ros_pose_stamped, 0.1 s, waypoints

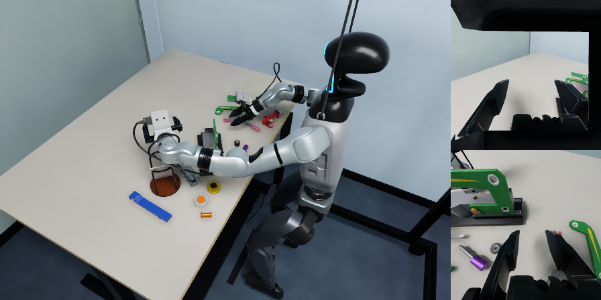R 344 -77 64, 67 48 -57, 58 -81 0, 43. L 457 190 203, 75 -65 -14, -65 -76 0, 82. Camera -94 711 843, 35 -59 -73, -86 -52 1
right_pose: {position: {x: 0.3436, y: -0.0768, z: 0.0639}, orientation: {x: -0.843, y: -0.273, z: -0.443, w: 0.141}}
right_gripper: {position: 0.0429}
left_pose: {position: {x: 0.4575, y: 0.1898, z: 0.2028}, orientation: {x: 0.707, y: -0.263, z: 0.615, w: 0.229}}
left_gripper: {position: 0.0818}

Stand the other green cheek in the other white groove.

right_pose: {position: {x: 0.3558, y: -0.1131, z: 0.0692}, orientation: {x: -0.836, y: -0.262, z: -0.463, w: 0.137}}
right_gripper: {position: 0.0418}
left_pose: {position: {x: 0.4575, y: 0.1899, z: 0.2029}, orientation: {x: 0.707, y: -0.263, z: 0.616, w: 0.229}}
